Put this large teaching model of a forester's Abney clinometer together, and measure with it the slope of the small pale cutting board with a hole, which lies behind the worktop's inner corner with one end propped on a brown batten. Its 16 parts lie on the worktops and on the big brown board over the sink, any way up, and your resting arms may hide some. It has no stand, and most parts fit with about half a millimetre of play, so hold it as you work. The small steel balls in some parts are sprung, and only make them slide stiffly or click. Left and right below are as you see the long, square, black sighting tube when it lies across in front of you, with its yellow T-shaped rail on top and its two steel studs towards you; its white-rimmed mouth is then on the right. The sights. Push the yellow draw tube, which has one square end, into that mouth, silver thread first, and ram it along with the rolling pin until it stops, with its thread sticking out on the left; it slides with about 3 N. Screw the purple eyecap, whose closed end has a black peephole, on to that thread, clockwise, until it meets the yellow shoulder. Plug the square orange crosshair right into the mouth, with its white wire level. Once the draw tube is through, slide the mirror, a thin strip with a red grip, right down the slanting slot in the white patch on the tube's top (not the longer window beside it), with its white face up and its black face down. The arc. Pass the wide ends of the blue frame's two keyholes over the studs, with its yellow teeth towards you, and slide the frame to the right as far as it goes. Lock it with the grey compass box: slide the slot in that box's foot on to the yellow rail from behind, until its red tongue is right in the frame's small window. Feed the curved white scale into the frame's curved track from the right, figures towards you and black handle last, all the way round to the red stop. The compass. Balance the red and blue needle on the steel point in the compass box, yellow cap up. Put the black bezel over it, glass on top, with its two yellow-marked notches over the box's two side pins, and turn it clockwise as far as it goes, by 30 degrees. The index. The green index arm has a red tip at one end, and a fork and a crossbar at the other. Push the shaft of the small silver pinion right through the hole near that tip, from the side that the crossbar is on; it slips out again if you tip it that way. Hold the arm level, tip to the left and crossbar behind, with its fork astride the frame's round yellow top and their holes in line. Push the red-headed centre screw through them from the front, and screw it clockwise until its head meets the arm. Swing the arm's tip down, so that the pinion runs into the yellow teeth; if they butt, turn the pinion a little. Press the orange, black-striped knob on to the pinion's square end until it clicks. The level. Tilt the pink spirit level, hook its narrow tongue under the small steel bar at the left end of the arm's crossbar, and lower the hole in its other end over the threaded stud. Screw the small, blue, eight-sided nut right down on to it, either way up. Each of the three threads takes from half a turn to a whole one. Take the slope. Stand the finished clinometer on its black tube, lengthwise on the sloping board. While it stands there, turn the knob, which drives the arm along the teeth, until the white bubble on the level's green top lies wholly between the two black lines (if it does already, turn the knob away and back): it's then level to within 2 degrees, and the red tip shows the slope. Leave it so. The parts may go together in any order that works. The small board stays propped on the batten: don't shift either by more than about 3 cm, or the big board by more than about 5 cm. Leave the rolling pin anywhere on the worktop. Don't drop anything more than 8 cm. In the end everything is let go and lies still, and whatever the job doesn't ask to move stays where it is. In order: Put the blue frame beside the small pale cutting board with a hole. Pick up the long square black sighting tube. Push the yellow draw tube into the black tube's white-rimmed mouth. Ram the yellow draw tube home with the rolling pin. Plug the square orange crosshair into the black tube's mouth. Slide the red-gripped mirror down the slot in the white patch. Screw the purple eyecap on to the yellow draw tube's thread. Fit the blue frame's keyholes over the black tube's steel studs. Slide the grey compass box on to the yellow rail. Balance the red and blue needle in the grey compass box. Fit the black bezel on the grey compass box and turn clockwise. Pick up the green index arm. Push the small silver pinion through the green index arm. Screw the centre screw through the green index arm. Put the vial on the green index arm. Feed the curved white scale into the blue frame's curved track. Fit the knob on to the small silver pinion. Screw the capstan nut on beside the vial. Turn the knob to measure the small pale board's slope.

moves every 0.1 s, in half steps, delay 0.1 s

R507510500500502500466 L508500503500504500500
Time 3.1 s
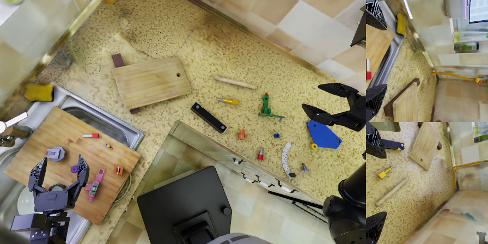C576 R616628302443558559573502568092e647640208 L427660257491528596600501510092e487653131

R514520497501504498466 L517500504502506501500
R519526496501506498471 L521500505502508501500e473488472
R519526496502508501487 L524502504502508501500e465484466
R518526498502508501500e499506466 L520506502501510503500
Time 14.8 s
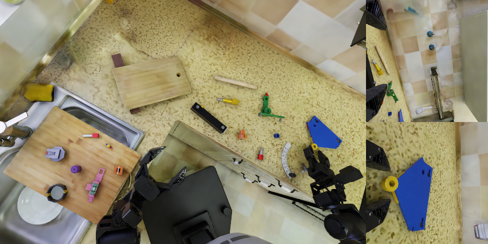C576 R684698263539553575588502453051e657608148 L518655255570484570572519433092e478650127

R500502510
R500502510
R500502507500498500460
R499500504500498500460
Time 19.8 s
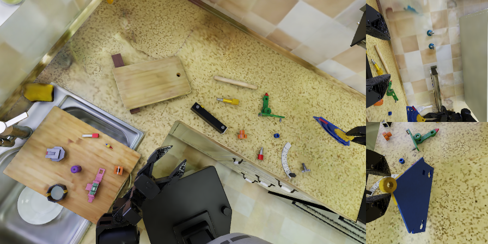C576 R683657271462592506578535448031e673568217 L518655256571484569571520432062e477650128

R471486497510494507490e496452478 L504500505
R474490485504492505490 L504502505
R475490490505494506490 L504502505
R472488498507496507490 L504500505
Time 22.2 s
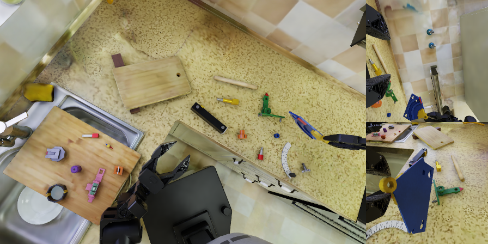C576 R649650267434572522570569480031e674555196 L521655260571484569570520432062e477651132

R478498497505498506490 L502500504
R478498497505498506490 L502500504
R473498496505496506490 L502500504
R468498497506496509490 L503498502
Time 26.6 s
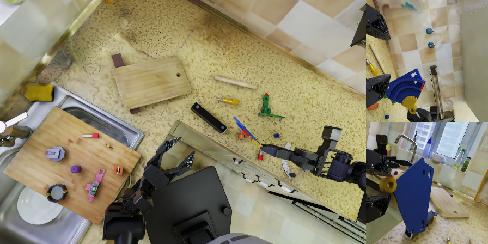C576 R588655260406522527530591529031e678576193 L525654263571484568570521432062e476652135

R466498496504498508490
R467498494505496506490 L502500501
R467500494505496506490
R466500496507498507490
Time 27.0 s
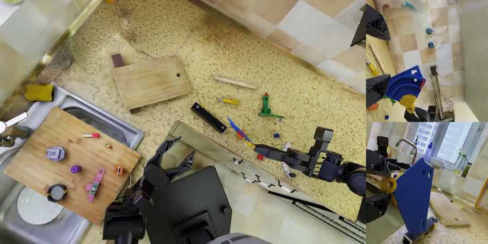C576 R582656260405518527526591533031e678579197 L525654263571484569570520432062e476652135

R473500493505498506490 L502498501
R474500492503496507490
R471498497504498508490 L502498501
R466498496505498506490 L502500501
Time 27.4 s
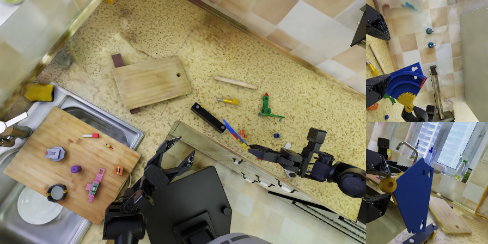C576 R576656259404512526521590537031e678582202 L525654263571484568570520432062e476652135

R467500492505496506490 L503498502
R468500493505496506490
R468500493505498506490
R468500493505498506490
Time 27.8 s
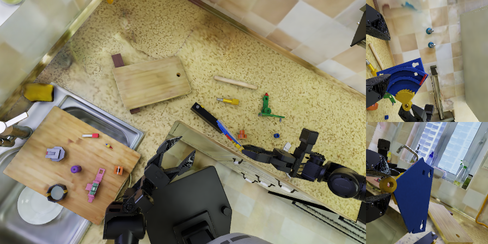C576 R571656258404508525518589541031e677585208 L526654263571484568570521432062e476652135

R474500492504498505490
R473500493504496505490 L503498499
R472498495505496506490
R470498494505498506490
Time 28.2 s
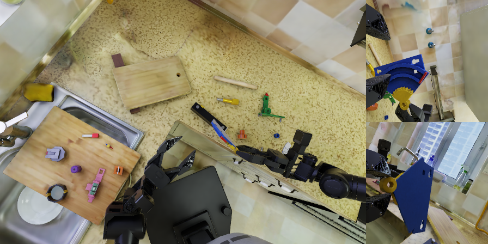C576 R566656257403503524514588544031e675587214 L526653263571484568570521432062e476652135

R476500493504498505490 L502502501
R477502491 L502502501498498499500
R478502492502498504490
R482500495504498505490
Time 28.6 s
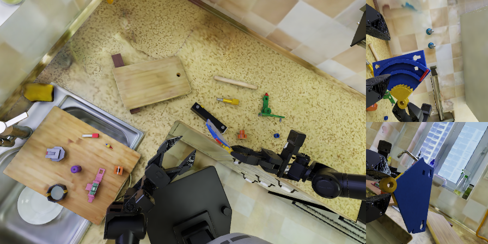C576 R561656257403500524511587547031e672589221 L526653264571484569571520432062e476652135

R481502492 L500498500
R485502497501500503490
R486500495502500504490
R487500494
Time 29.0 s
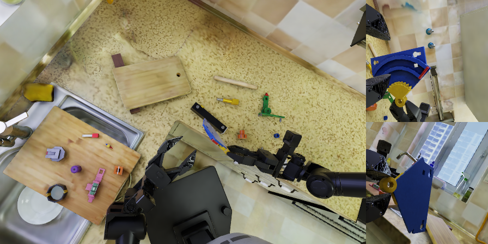C576 R557656257403496523509586550031e669591227 L526653263571484569571520432061e476652135

R489502495
R492502497501498503490 L502500501
R492500497
R491500496
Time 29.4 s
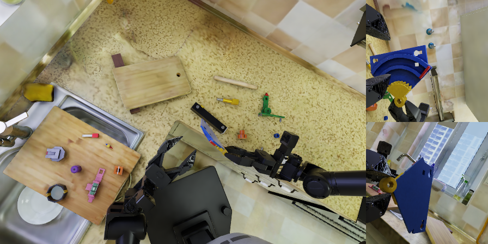C576 R556656256403495522507586550031e667593230 L526653264570484569571520432061e476652135

R491498499502500501490
R489498498e486504520
R489498498e486504520
R491498496502498504490
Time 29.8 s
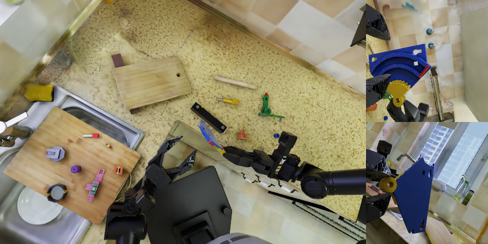C576 R554657256403495522507586550031e666593232 L526653264570484569571520432061e476652135

R491496499 L500498500
R491502496
R491500499
R491498499502498501490
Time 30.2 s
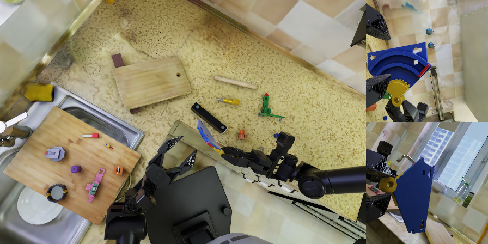C576 R552657255403493522505586551031e664594235 L527653264570484569571520432061e476652135

R491498499
R494498498
R497498498
hold
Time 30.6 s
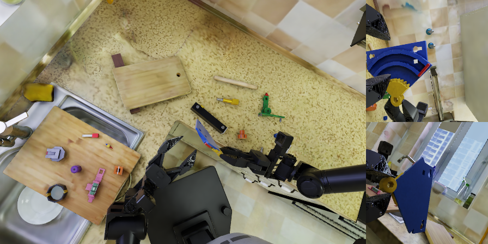C576 R552657255403493521505585552031e663595236 L527653264570484569571520432061e477652135

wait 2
L511498512499500502494
L521498522499502502494
L528492527502502501495
L525496524499502502500
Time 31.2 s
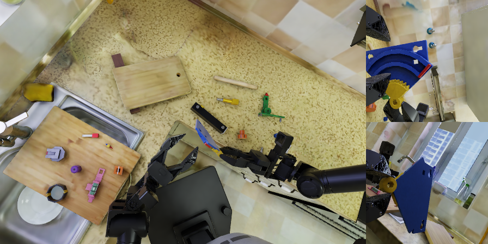C576 R551656255403493521505585552031e663595236 L529653266571485569571520432057e477653137

L521496519
L515494513
L512496511e489500516
L512498511e486498517
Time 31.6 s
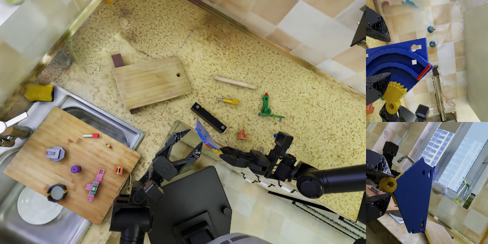C576 R551656255402493521505585552031e663595236 L532652270571486569570520432056e478654140

L513500509
L512498508
L509500508
L510500507
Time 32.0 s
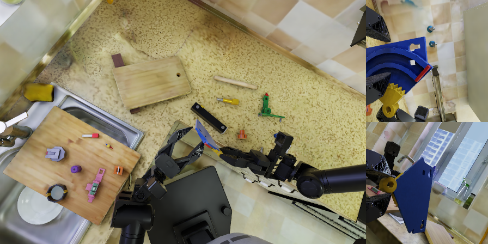C576 R551656255402493521505585552031e663595236 L534652272571486569570520431056e477654143

L507500505500502500460
L503500502500502500460e491498506
L502500501500500500460
L502502501500500500463
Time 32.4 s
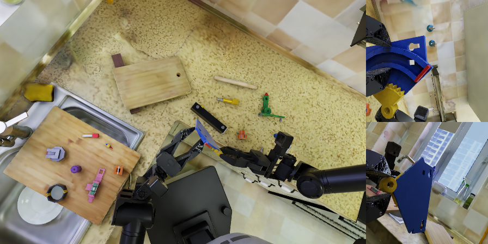C576 R551656255403492521505585552031e663595236 L535652272572486568570520431038e476654144

L502502501500500500463
L500500500500500500463
L500500500
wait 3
R500500500502500501514
R500500500502500501514
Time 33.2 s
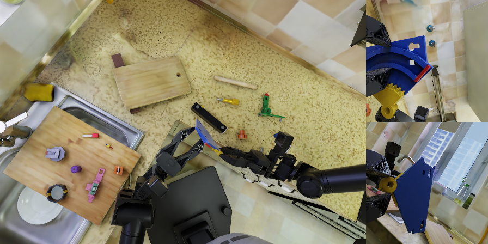C576 R551656255403492521505585552031e663595236 L535652272572486568570520431038e476654144

R500500500500500500512
R502502504500502500506
R502502504
hold
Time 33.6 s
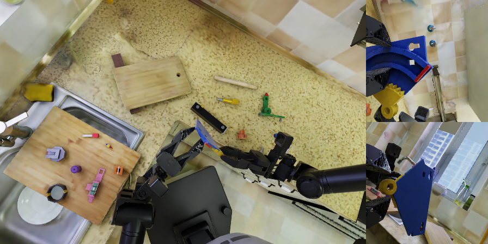C576 R551656255403491521504585553043e663595236 L535652273572486568570520431038e476654144

hold
hold
R512502501
R519502496
R525504495
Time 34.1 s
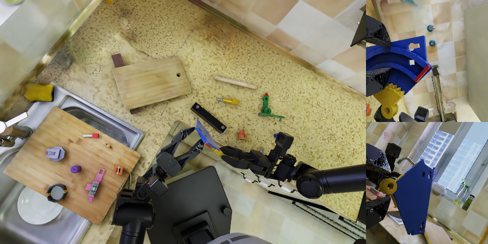C576 R552656255403491521504585553043e663595236 L535652273572486568570520431038e476654144

R517502497
R516502499500500500508
R515500496500500500508
R518502495498500499507
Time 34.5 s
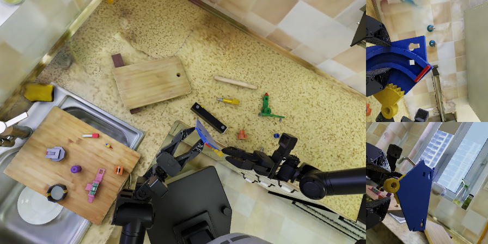C576 R556656254403491521504585552047e665594233 L535652273572486568570520431038e476654144

R517502497
R516500499
R514500497
R512500496
